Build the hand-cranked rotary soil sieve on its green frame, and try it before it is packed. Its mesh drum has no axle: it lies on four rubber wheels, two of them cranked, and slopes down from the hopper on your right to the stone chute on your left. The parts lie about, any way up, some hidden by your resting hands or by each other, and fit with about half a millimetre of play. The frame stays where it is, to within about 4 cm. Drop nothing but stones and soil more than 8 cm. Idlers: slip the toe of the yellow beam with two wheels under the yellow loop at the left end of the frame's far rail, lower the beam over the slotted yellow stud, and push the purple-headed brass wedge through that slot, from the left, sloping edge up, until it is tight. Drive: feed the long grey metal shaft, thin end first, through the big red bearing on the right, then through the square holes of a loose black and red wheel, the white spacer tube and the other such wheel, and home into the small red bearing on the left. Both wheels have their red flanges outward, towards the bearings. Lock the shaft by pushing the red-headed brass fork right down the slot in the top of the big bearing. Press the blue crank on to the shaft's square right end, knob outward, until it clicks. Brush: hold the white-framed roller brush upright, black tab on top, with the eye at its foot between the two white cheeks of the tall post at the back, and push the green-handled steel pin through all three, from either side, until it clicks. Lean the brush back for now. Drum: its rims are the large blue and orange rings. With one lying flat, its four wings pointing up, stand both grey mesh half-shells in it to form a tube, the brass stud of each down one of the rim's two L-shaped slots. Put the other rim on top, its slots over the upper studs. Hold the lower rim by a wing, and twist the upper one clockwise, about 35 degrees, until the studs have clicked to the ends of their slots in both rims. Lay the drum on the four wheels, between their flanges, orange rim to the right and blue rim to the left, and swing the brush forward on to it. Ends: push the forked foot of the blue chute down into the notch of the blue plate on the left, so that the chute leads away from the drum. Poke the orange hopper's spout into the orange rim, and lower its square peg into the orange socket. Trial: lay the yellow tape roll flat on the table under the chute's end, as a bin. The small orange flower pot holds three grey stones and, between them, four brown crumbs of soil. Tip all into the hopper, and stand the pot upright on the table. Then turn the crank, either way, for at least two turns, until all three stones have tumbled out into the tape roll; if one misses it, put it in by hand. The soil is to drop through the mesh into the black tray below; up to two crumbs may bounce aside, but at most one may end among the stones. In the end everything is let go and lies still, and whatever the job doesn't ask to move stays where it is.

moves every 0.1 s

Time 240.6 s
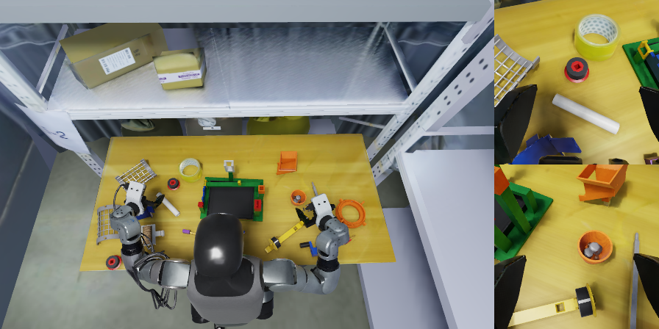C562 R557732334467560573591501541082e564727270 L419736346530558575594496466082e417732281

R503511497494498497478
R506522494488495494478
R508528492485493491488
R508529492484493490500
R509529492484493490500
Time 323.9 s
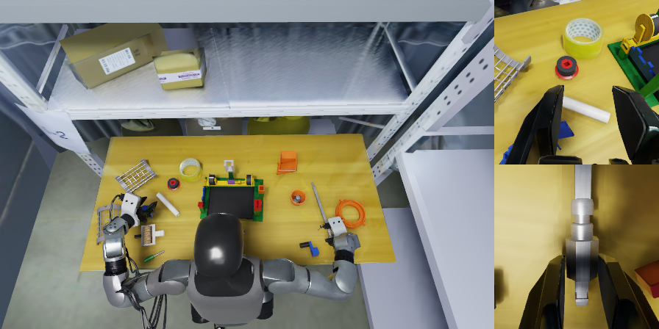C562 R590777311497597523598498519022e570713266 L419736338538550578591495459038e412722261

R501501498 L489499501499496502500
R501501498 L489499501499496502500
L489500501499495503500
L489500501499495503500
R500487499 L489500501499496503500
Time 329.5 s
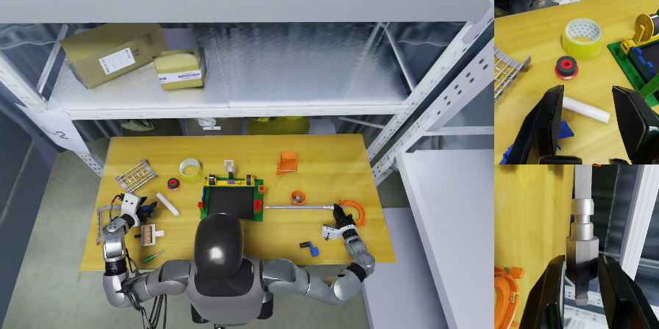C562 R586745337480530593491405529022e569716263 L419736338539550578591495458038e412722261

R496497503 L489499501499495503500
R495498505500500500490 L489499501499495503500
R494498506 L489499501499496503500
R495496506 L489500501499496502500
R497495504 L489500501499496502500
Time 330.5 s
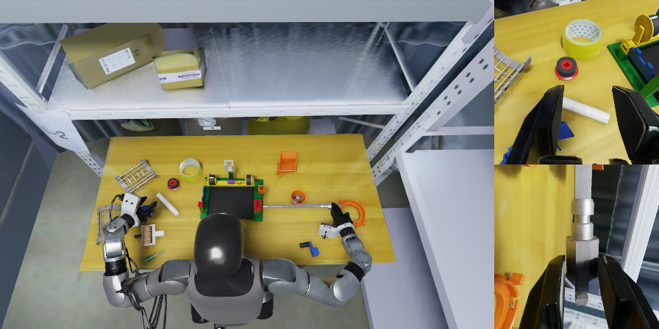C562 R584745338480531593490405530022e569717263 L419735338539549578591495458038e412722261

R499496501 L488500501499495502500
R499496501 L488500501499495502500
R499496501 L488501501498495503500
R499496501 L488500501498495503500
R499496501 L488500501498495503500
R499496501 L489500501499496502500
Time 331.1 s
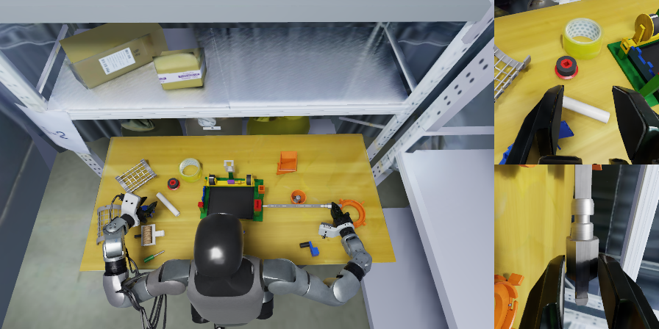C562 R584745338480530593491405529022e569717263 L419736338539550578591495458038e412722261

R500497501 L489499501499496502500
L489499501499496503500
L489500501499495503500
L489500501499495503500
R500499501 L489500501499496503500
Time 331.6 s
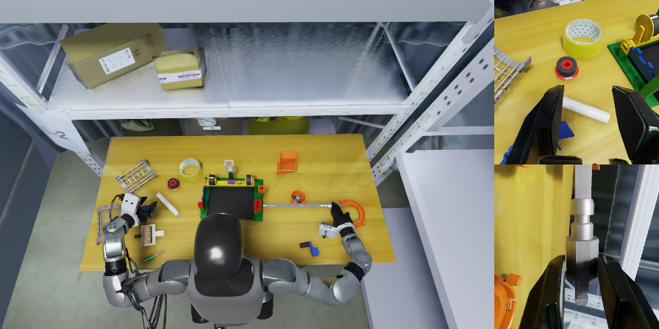C562 R584745339480530593491405529022e569717263 L419735338538550578591495458038e412722261

R499499501 L489500501499496502500
R495500501 L489500501499496502500
R493501501 L488500501499495502500
R493501501 L488500501499495503500
R493500501 L488500501499495503500
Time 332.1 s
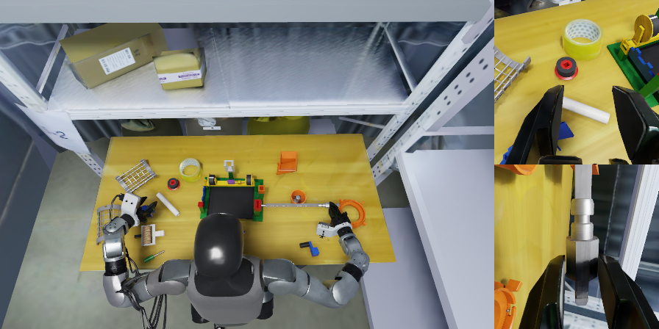C562 R581745339480530593491405528022e568718261 L419735338539549578591495458038e412722261

R493500501 L489500501499495503500
R493500501 L489500500499496503500
R496500501 L489500500498496502500
R498500500 L488500501499495502500
L488500501499495503500
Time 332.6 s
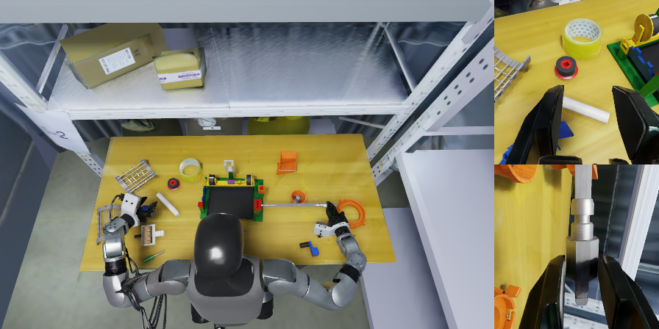C562 R579745339480530593491404528022e567719260 L419736338539550578591494458038e412722261

L489499501499495503500
L489499501499496503500
L489499501499496502500
L489499501499496502500
L488499501499495503500
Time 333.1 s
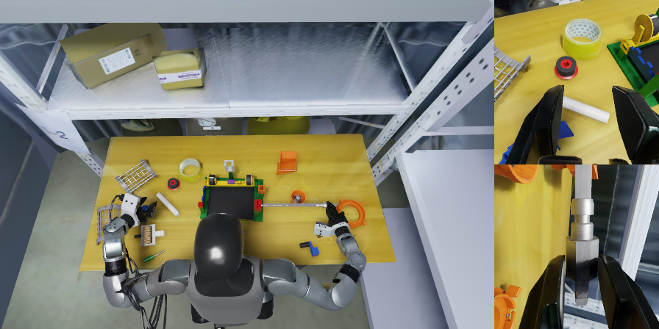C562 R579745339480530593491405528022e567719260 L419736338539549578591494458038e412722261

L489500501499495503500
L489499501499496503500
L489499501499496503500
L489500501499496502500
L488500501499495503500
R496499498500501499490 L488500501499495503500
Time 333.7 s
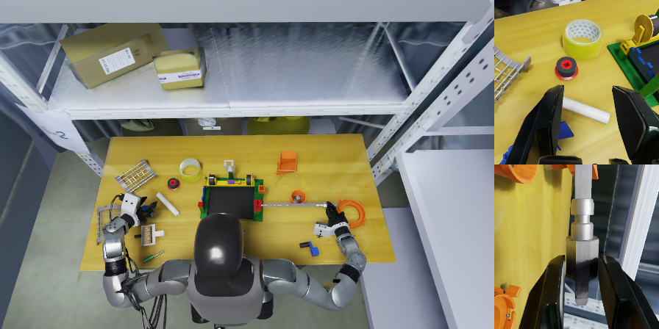C562 R579745339480530593491405528022e567719259 L419735338539549578591495458038e412722261

R492497497501502499490 L489500501499495503500
R486497499 L489500501498496502500
R483498502 L489500501498496502500
R483499503 L489500501498496502500
R490500502 L490500501499496502500
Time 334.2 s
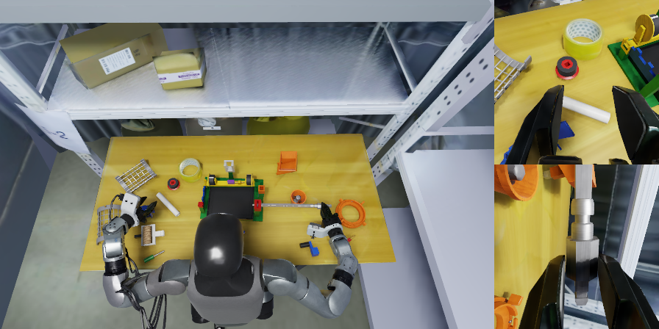C562 R574744338482529594491404528022e564721255 L419735338538550578591495458038e412722261

R492500501 L490500501499496503500
R492501501 L489500501499496503500
R491502501 L489500501499496503500
R491501501 L489500501499496502500
R492502501 L489500501499495502500
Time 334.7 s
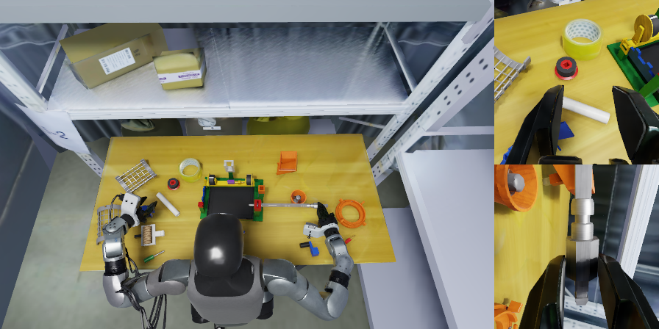C562 R570744338482529594491404528022e563723253 L419735338539549578591495458038e412722261

R491502501 L489500501499495503500
R493502501 L489500501499495503500
R496502501 L490500500499496503500
R498502501 L489500500499496502500
R498502500 L489500501499495502500
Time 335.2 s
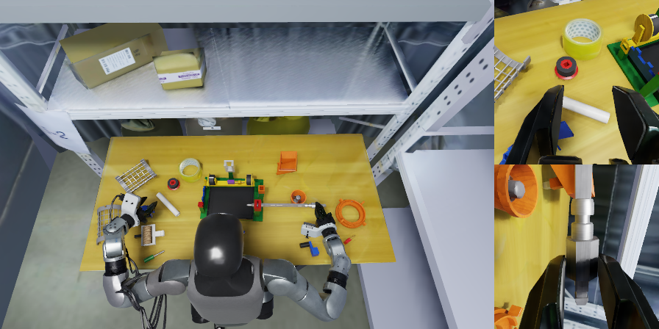C562 R569745338482529594491404528022e563723253 L419736338539549578591495458038e412722261

R499502500 L488499501499495503500
L488500501499495503500
L489499501499496502500
L489499501499496502500
L489500501499495503500
L489499501499495503500
L489499501499496503500
L489500501499496502500
L489499501499496502500
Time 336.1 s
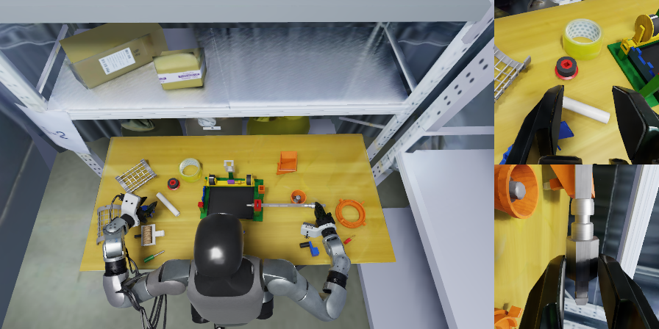C562 R568745338482529594491404527022e563723253 L419735338539549578591495458038e412722261

L489500501499496503500
L489500501498495503500
L488500501499495503500
L491505506503498509521
L493508511508500515521
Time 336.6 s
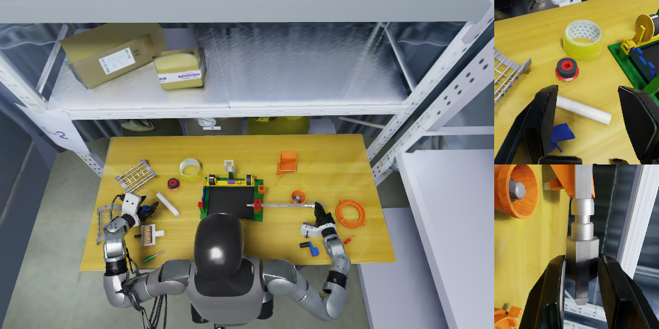C562 R568745338482529594491404527022e563723253 L420736339538549579590499457053e413723261

L494512514510503520511
L494512515510504521500
L494511515509505521500
L492512514508506521500
L491511512507507521500
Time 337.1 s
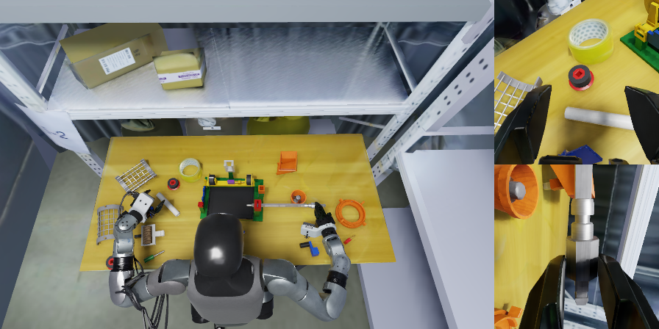C562 R568745338481529594491404527022e563723253 L422741344536547580580529447058e413725262

L492510512506507522500
L492510511505508522500
L491509511505508521500
L490509510504508521500
L491509510504508521500
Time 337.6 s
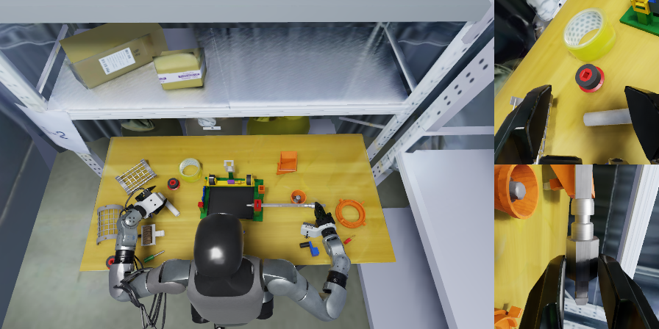C562 R568745338481529594491404527022e563723253 L424746348537552577557552437058e412724266

L491509510503509521500
L491508510503509521500
L490508510502509521500
L490508509502509520500e499495513
L490508509502509520500e499496513
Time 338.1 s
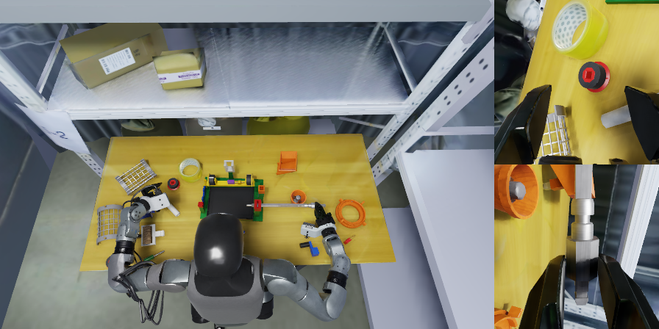C562 R568745338481529594491404527022e563723253 L425749352537560571527566430058e411721273

L489507509502509520500
L489507508501509520500
L489506508502509520500
L489506508501509520500
L489506508501509520500
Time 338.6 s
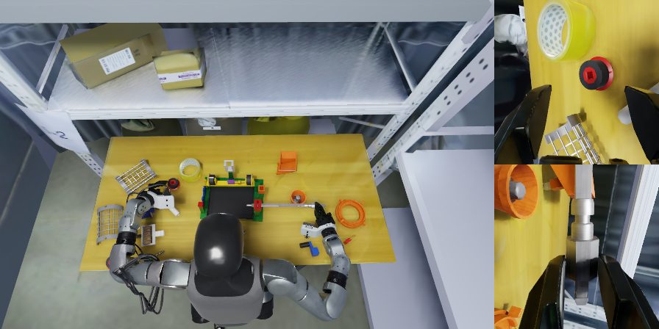C562 R568745338481529594491404527022e563723253 L427753355533570564493569428058e411720279

L488506508501509520500
L488506508500509521500
L488505508500509521500
L488505508500508520500
L488506507500508520500
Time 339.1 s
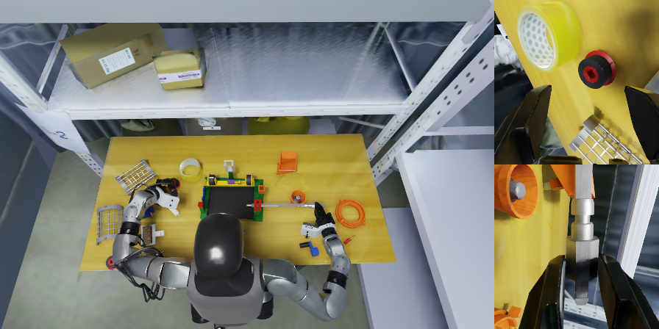C562 R568745338481529594491404527022e563723253 L428756358523579556459561432058e413719287

L489505507500508519500
L489505507499507520500
L489504508499507519500
L489504508499507519500
L488505507499507520500
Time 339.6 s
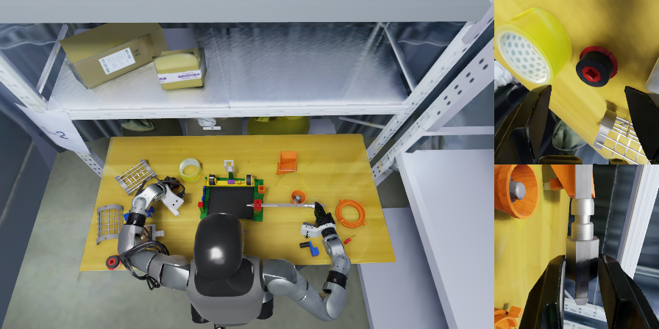C562 R568745338481529594491404527022e563723253 L429759361509586550431542440058e415718294

L489505507499507520500
L489504508499506520500
L489503508499506519500
L489503508498505519500
L489504507498505520500
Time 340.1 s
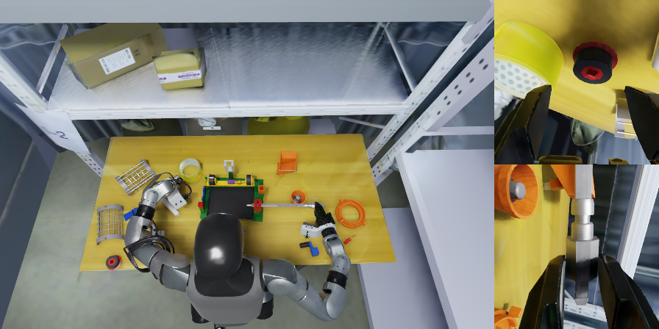C562 R568745338481529594491404527022e563723253 L429761364490588546414515451058e419718300

L490504507498505520500
L489504506499502514500
L488504505500500508500
L488504504501498502500
L490503504502497500500
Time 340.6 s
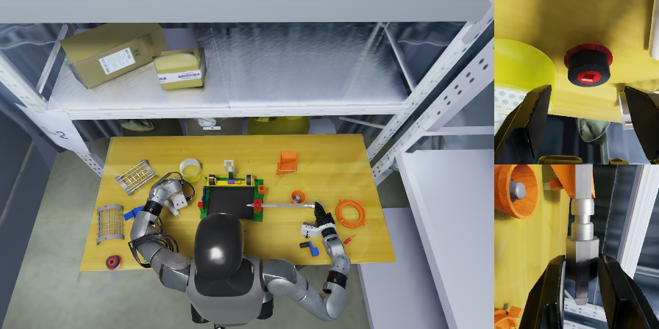C562 R568745338481529594491404527022e563723253 L429764365477587543410497458058e422719304

L492503504502497498500
L492503505503497498500
L491502504502496498500
L491500503502496498500
L491498502502496498500
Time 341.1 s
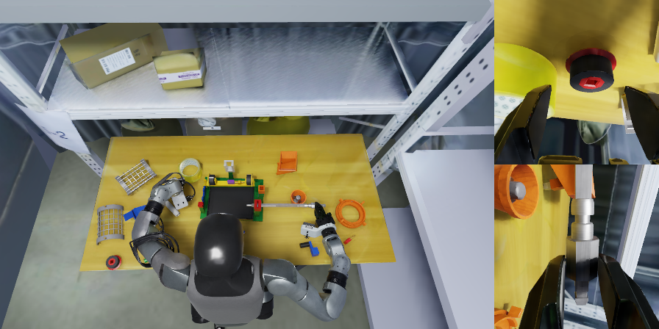C562 R568745338481529594491404527022e563723253 L429766365477587544409498458058e423720304

L491497503502496498500
L491497503502497498500
L491497503502497498500
L491497503502497498500
L491497503502496498500
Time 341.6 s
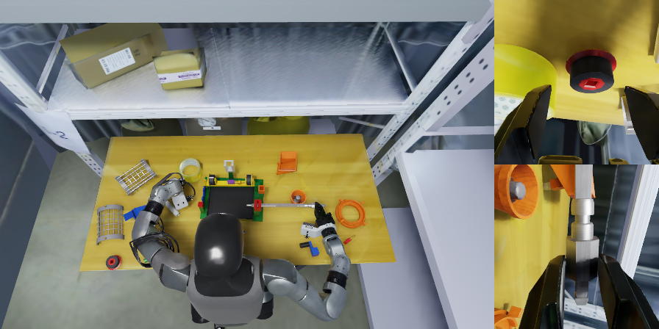C562 R568745338481529594491404527022e563723253 L429766365477587543409498458058e423720304

L491497503502496498500
L491496503502496498500
L491496503503496498500
L491496503503497498500
L491496504503497498500
L491496504502496498500
L491497503502496498500
L491496503502496498500
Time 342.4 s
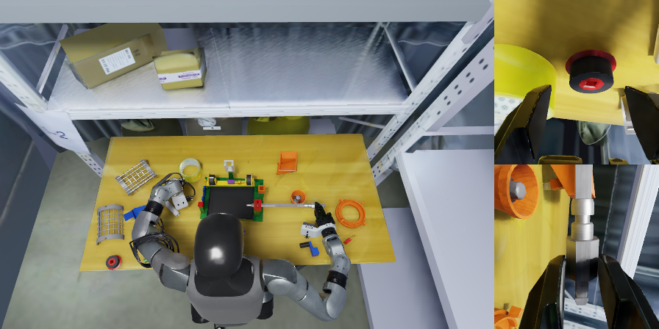C562 R568745338481529594491404527022e563723253 L429766365477587544409498458058e423720304

L491496503502497498500
L491496503502497498500
L488495504503496498500
L485494505504494497500
L483493506504493497500
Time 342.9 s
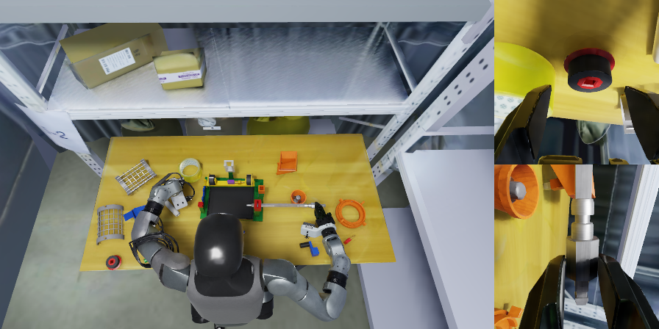C562 R568745338481529594491404527022e563723253 L428766366477587544410498457058e423720304

L484494505503494497500
L487495504503495497500
L490495504503496498500
L490495504503496498500
L491495504503496498500
L491496504503496498500
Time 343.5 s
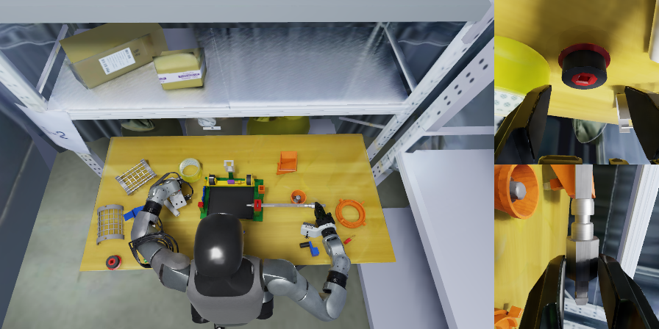C562 R568745338481529594491404527022e563723253 L427766366477587544411499455058e422719304

L491495504503496498500
L491496503502497498500
L492496503502497498500
L492496503502497498500
L491495504503496498500
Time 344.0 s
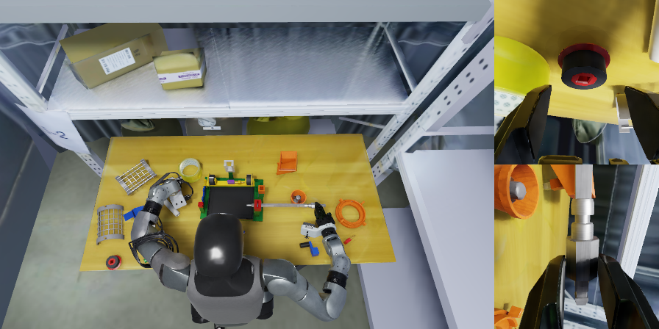C562 R568745338481529594491404527022e563723253 L427766366477587544411499455058e422719304

L491495504503497498500
L491495504503497498500
L491496504502497498500
L493496504503494497500
L495496505503492497500
L494498506503493497500
L493501507503495497500
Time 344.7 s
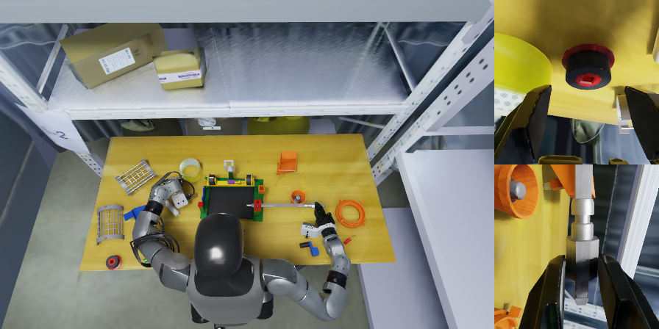C562 R568745338481529594491404527022e563723253 L428766367477587544412500452058e423720304

L488505509503495498500
L487508510503496498500
L486508510502496499500
L487504508502496499500
L488504506502497499500
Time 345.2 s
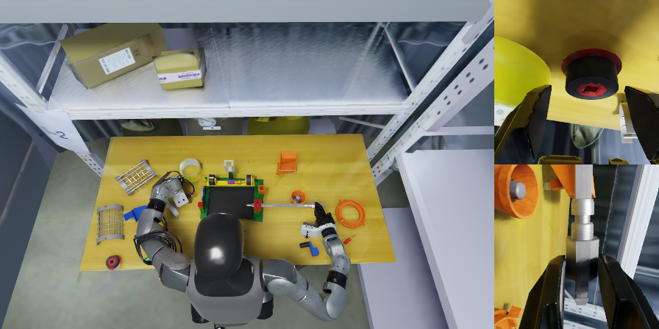C562 R568745338481529594491404527022e563723253 L427770369476587544413501451058e426721307

L488504506502497498500
L489504507502497498500
L488503507502497499500
L488504506502497499500
L488503505502497499500
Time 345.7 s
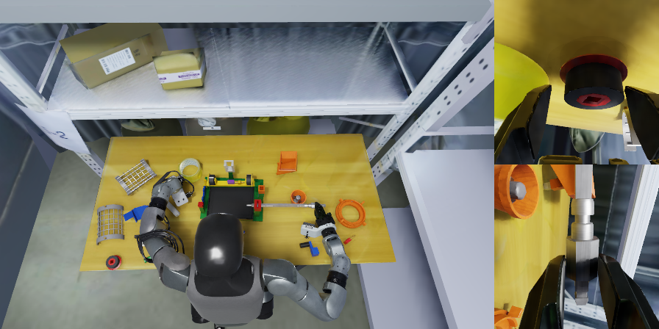C562 R568745338482529594491404527022e563723253 L426774371477587543412501452058e428721308

L489500504503496499500
L489498503503497499500
L491497503503497498500
L491497502502497498500
L490497502502497498500
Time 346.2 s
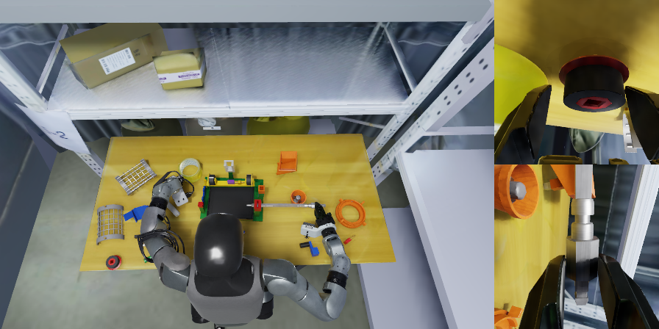C562 R568745338482529594491404527022e563723253 L426774371477587544412501452058e429721308

L490497502502497499500
L490497502502496499500
L490497502502496499500
L490497503502497498500
L491497503502497498500
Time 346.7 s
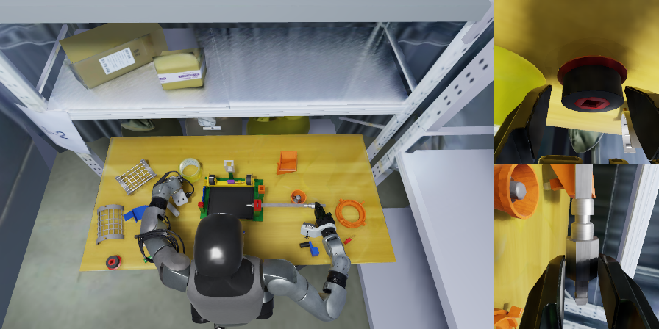C562 R568745338482529594491404527022e563723253 L425774371476587543413500451058e429721308

L491497503502497498500
L491497503503497498500
L491496503503497499500
L491496503503497499500
L490497502502497499500
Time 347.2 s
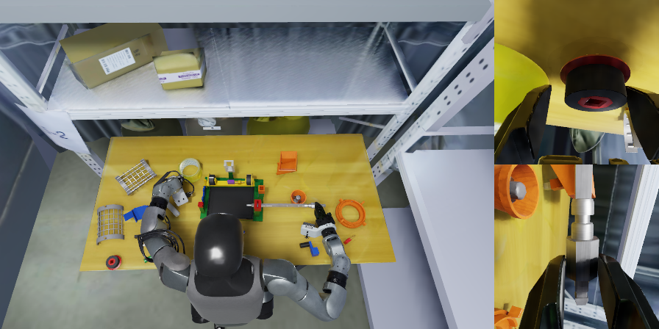C562 R568745338482529594491404527022e563723253 L426774371477587544412501452058e429721309

L490498501502497499460
L490498501502497499460
L490497502502497498460
L490497502502497498460
L489497502502496498460
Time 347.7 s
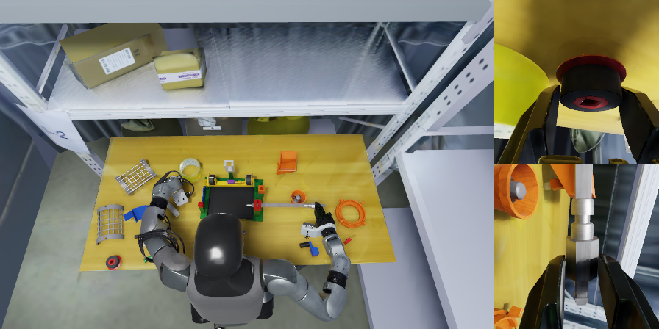C562 R568745338482529594491404527022e563723253 L426774371477587544412501452043e429721309

L489497502502496499490
L489497502502496499490
L490497502502497499490
L490497502502497498490
L490497502502497498490
L490497502502496499490
L490497502502496499490
L490497502502497499490
L490497502502497498490
L490497502502497498490
L490497502502497498490
L490497502502497498490
L490497502502497499490
L490483501502497499508
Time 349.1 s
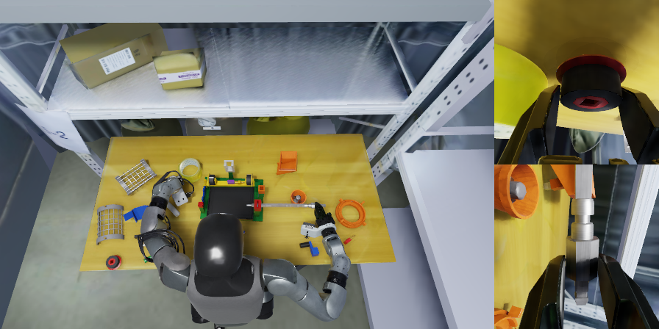C562 R568745338482529594491404527022e563723253 L425774371476587543412500452043e428721308

L491468501502497499500
L506460497502497489500
L520461492502498480500
L528464488502498474500
L531464488501499473500
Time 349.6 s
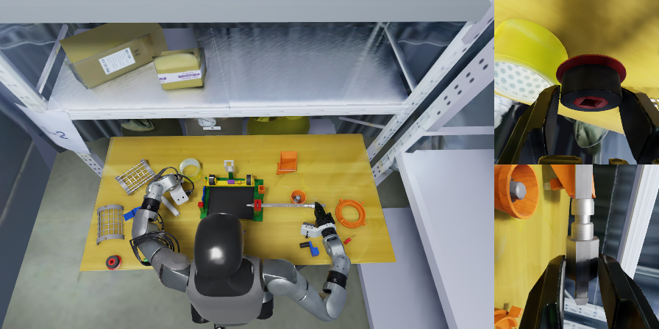C562 R568745338482529594491404527022e563723253 L432760367491590542414514451044e423718305

L532464489501498473500
L531465489501498473500
L529467488502497473500
L529468489502497473500
L529470489501496473500
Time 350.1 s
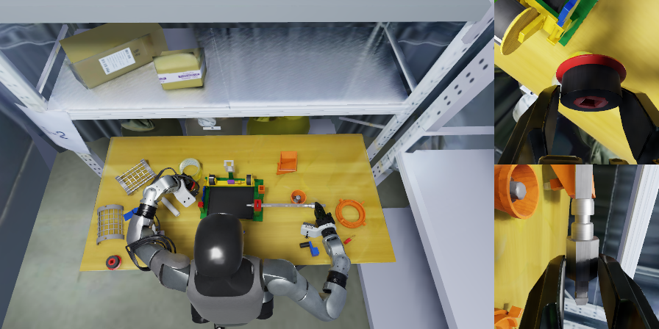C562 R568745338482529594491404527022e563723253 L448750360524588541423543452044e420719300

L529472490501496472500
L528476490501496473500
L528478491501496473500
L528482492501496473500
L528485492501496473500
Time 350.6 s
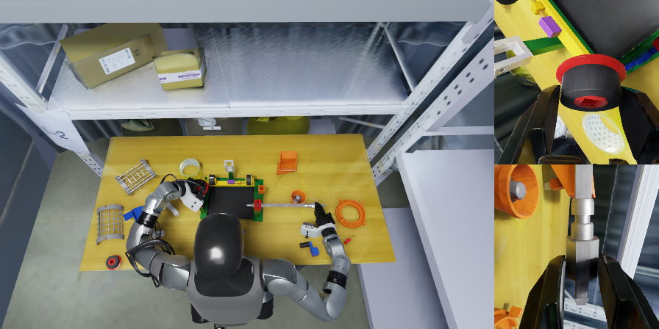C562 R568745338482529594491404527022e563723253 L463744353554575539443566451044e419724295

L527489492501496474500
L527491492501496474500
L526495493501496474500
L525498493501495475500
L525503493500495475500
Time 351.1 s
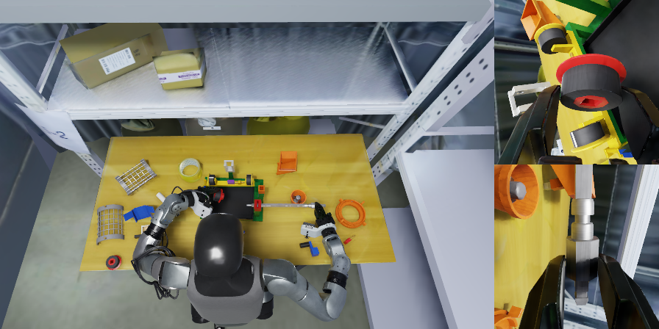C562 R568745338482529594491404527022e563723253 L479745346578550538472582450044e422734289

L524506493500495476500
L522510493500496478500
L518512495500496481500
L512511497499496485500
L508510498499497488500
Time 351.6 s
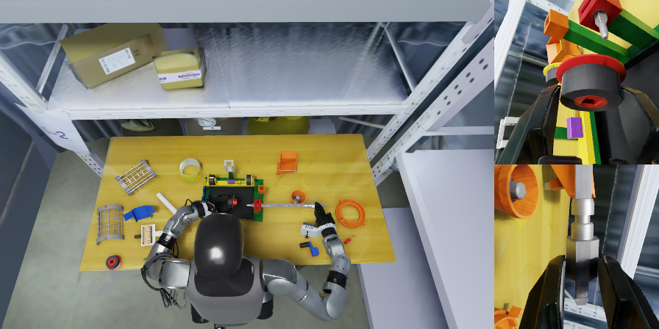C562 R568745338482529594491404527022e563723253 L491748341589525538497586450044e429742284

L505510499499497491500
L504510500499496492500
L502509500499496493500
L500508501498496494500
L499507502498496497500
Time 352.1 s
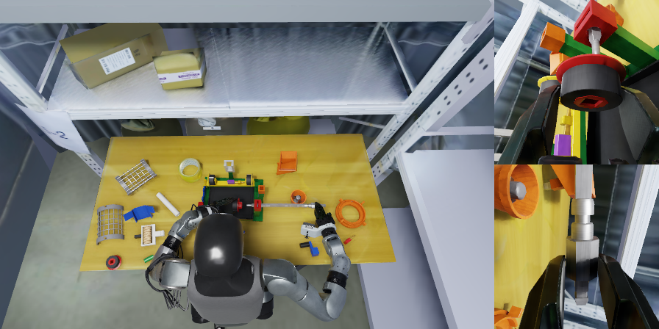C562 R568745338482529594491404527022e563723253 L496751339591516538506586450044e432745282

L498507503498496498500
L498508504499496499500
L498508504499497499500
L497506504499497499500
L495504505499496499500
